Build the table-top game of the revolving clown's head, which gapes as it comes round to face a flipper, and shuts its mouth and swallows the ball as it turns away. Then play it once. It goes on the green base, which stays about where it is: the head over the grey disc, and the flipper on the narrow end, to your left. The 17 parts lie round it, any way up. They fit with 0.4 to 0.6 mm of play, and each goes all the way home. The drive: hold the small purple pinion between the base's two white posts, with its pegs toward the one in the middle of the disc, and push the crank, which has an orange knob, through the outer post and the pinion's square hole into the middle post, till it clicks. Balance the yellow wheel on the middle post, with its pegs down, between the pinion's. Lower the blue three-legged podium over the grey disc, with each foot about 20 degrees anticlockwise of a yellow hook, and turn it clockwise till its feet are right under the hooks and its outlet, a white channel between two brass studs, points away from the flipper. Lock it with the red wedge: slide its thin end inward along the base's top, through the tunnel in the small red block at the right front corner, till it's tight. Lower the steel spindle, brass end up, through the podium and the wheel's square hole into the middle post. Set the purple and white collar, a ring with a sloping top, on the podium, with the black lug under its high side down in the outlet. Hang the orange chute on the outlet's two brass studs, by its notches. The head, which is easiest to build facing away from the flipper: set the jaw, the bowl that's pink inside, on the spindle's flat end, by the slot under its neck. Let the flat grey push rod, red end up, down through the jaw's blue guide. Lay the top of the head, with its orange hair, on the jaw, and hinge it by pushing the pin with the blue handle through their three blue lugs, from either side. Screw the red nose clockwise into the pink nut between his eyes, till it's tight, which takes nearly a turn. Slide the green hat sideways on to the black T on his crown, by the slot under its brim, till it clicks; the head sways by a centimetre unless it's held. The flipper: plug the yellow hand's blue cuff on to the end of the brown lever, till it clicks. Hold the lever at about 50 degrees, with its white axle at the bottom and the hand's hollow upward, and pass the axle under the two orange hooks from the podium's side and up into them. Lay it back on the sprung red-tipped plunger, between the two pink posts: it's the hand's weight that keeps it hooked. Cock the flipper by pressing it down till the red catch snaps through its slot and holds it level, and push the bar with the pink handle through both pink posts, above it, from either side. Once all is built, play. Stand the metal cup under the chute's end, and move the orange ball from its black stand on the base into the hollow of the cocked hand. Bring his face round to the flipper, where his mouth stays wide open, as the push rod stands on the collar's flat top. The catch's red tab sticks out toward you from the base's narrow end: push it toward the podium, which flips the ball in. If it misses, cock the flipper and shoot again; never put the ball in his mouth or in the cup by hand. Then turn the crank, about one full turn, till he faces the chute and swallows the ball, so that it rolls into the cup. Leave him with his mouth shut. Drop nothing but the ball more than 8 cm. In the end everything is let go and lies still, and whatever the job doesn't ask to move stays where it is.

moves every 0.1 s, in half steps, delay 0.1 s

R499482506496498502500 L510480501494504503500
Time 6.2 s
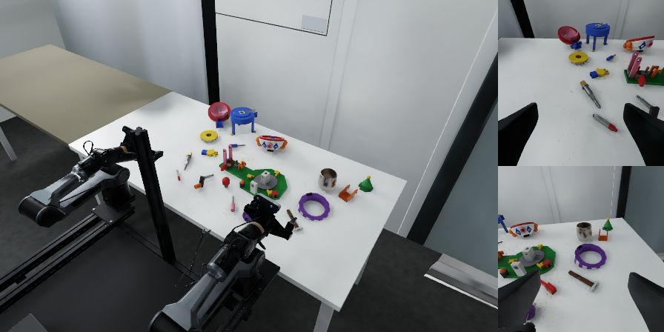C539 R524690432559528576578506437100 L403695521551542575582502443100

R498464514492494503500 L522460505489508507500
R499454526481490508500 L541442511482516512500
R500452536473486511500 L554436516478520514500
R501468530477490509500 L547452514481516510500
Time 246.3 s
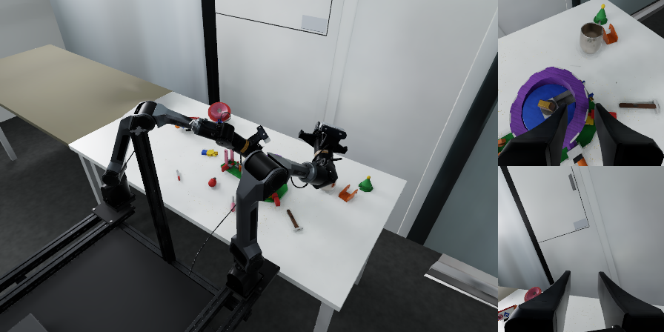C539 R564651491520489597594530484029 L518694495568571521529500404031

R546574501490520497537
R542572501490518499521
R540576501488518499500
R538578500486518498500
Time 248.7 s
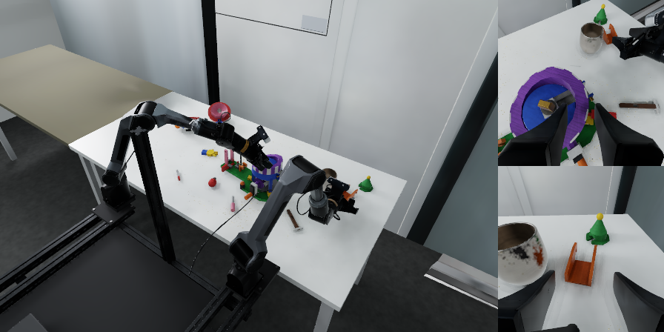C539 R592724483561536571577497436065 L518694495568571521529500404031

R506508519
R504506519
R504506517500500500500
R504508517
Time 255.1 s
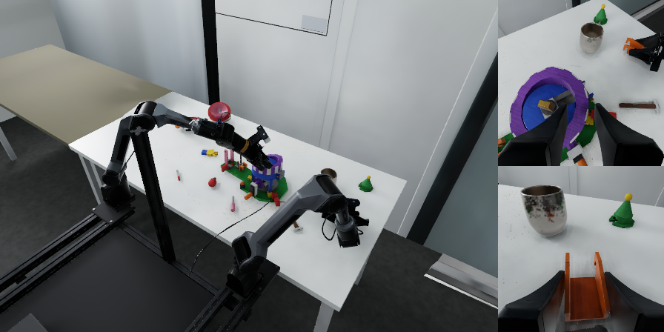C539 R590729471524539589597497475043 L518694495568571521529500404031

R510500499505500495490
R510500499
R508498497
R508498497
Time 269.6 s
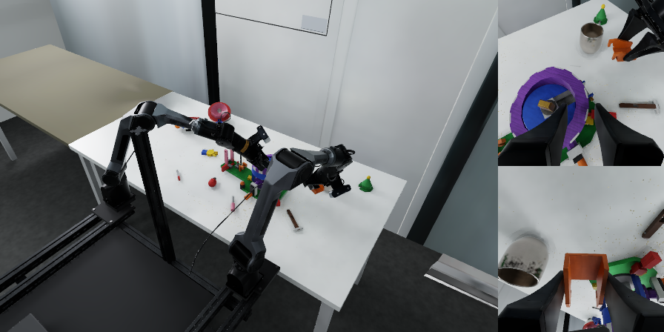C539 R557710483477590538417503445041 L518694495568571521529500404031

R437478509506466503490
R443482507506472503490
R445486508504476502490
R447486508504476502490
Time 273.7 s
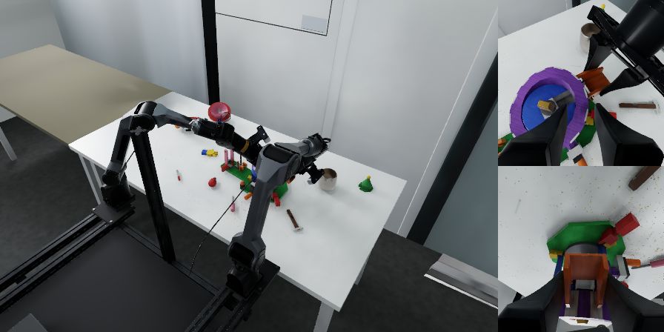C539 R533707492463587533437503422041 L518694495568571521529500404031

R502510500
R504510498
R504510498
R504510498
R502510500
R502510500
R502510500
R504510500
R500508498500498498490
R495506495503496494490
R500506498503498494490
R504508502
R504512500498498500490
R504516500496498502490
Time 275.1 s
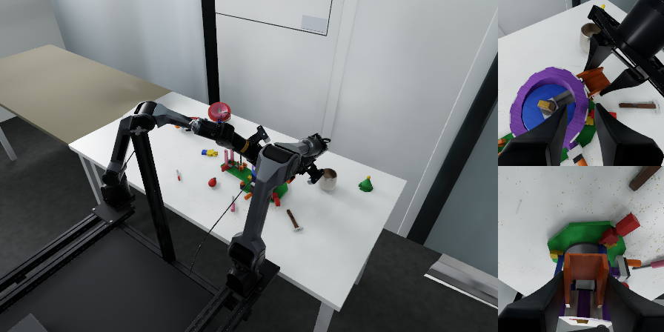C539 R533707492464587534437504422041 L518694495568571521529500404031

R502516500
R502516500
R502514500
R502514500
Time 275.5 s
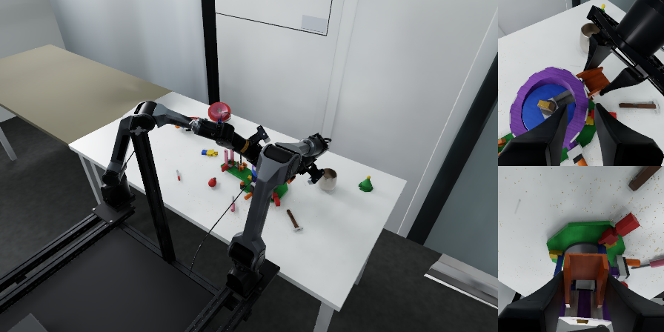C539 R534707492463587532438502422041 L518694495568571521529500404031

R502514500
R502514500
R502514500
R502514500
R502514500
R502514500
R502514500
R502514500
R502514500
R502508498
R502500498
R502496498500498498490
R500490498
R498490496505498495490
R496490496507498491490
R496490496507498493490
R496492496505496495490
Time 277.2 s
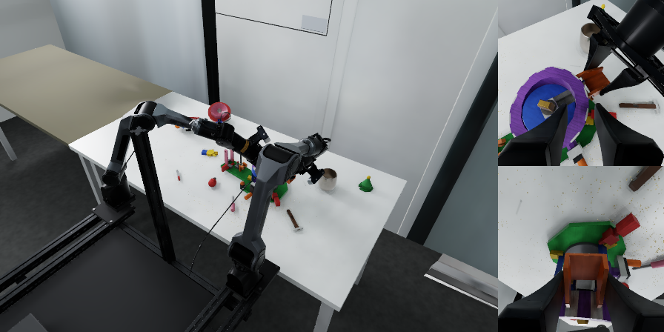C539 R534707492465587534437505422041 L518694495568571521529500404031

R496492496504496496490
R496492496
R496492496
R496494496
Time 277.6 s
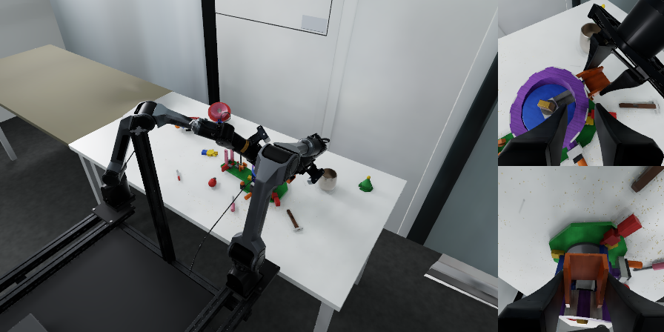C539 R534707493466587535438507422041 L518694495568571521529500404031

R496494496
R496494498
R496494498
R498494500
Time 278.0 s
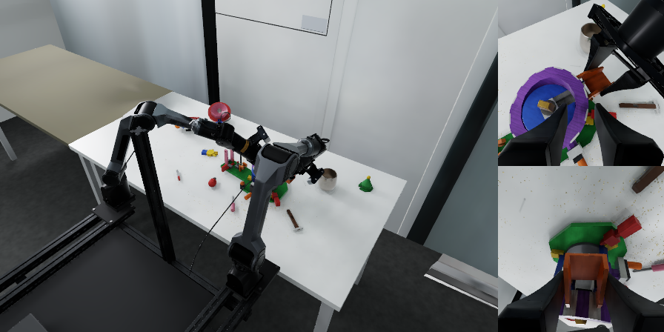C539 R533707492466587534439507421041 L518694495568571521529500404031

R500494502
R500492502
R500492502
R500494502
R500494502
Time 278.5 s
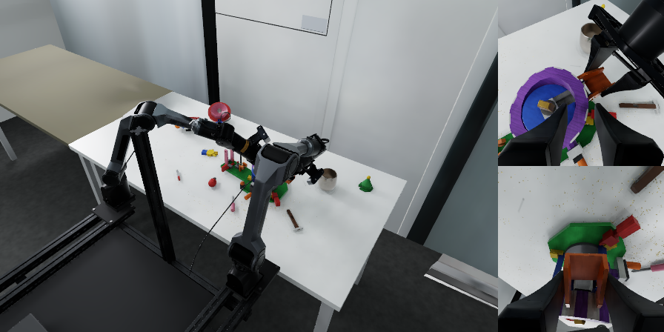C539 R533707492466587535439507421041 L518694495568571521529500404031

R500496502
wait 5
R502506498
R504512496500504500490
R504512496
R504510496
R504508498
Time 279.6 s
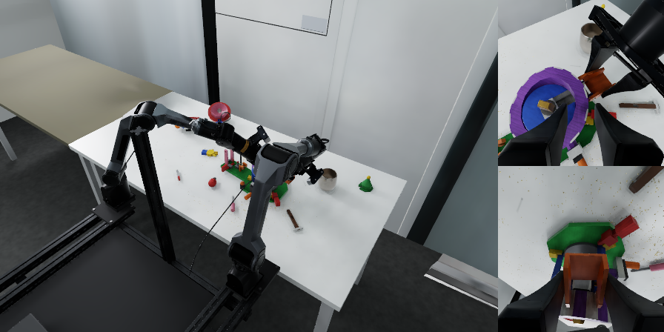C539 R533707492466587534439507421041 L518694495568571521529500404031

R504506498
R504506498
R504506498
R504504498
hold
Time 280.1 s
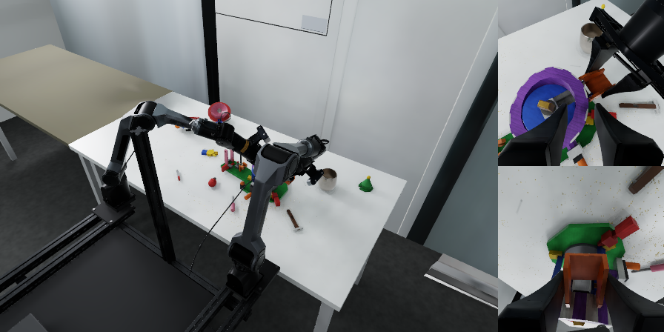C539 R533708491466587535438507422041 L518694495568571521529500404031

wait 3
R502502502
R504500502
R504500504
R504502504498500502490
R504504504496500504490
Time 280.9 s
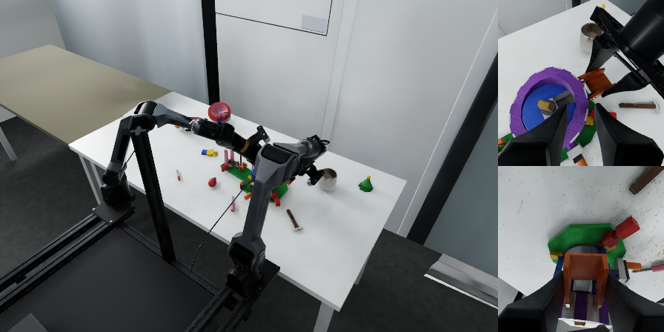C539 R534708492466587535438507422041 L518694495568571521529500404031

R504506504496500504490
R502510502493500505490
R502514500491500505490
R504512500493500505490
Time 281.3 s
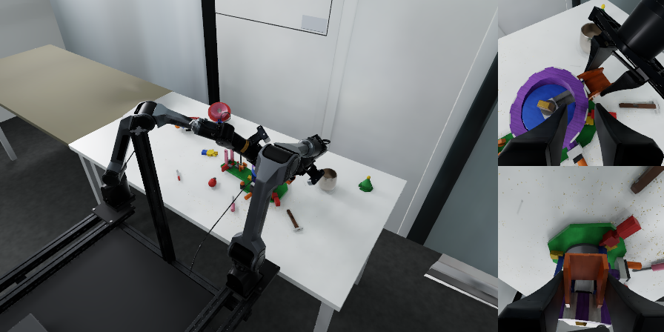C539 R533708492464587534438505422041 L518694495568571521529500404031

R504508500494500503490
R504506500
R504504500
R504504500
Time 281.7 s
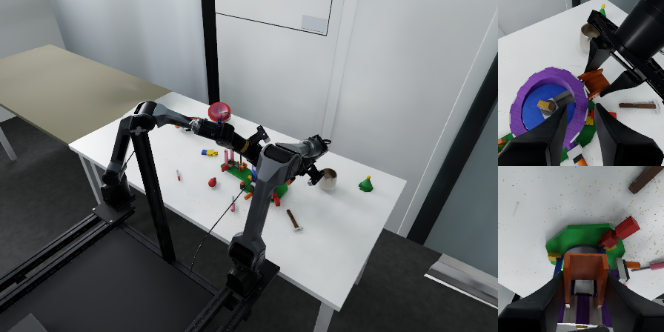C539 R533709492463587532438503422041 L518694495568571521529500404031

R504504500
R502504500
R502504500
hold
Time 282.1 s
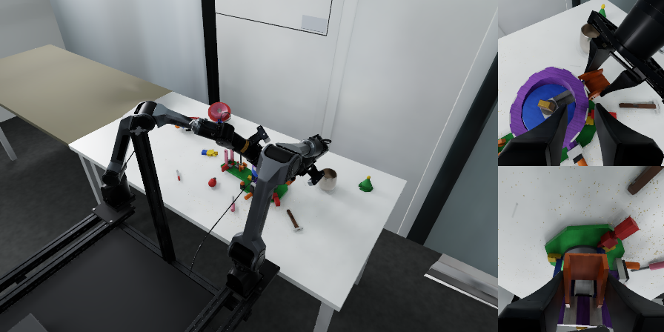C539 R534709492463587531438501422041 L518694495568571521529500404031

hold
R498506502498500502490
R496510504494498503490
R496512502494498503490
R496512502
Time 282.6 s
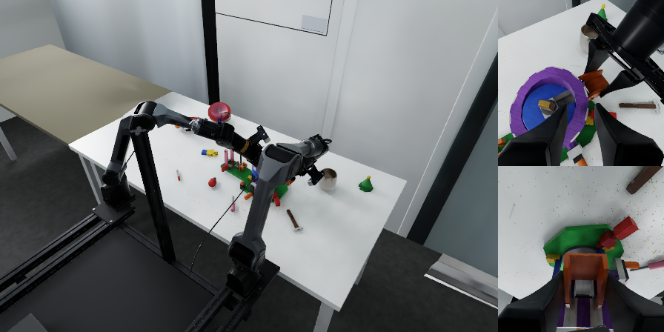C539 R533710492461587529438498421041 L518694495568571521529500404031

R496512500
R496510500
R496508500
R498508500
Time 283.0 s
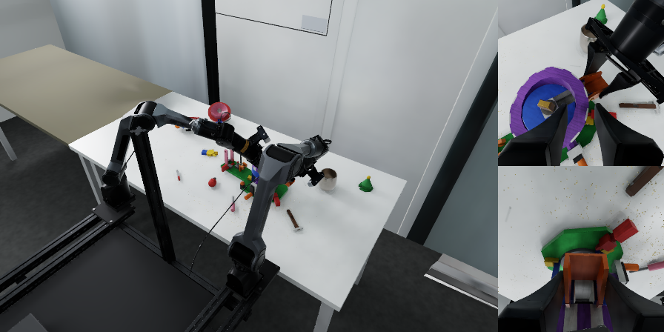C539 R533711492461588528438498421041 L518694495568571521529500404031

R498506500
R498506500
R498506500
R498506500
R498506500
R498506500
R498506500
R498504500
R498504500
R498504498
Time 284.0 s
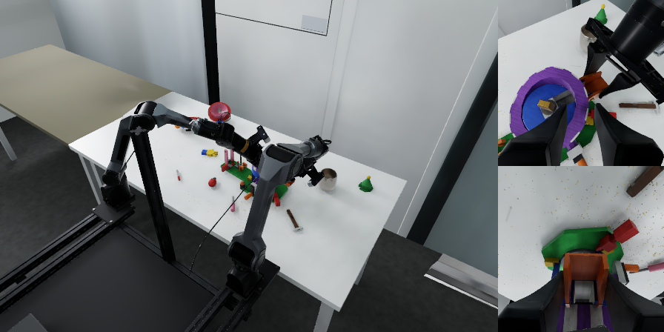C539 R533711492461588528438498421041 L518694495568571521529500404031

R500504498
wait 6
R500500500
R504500500
R502500500500502500514
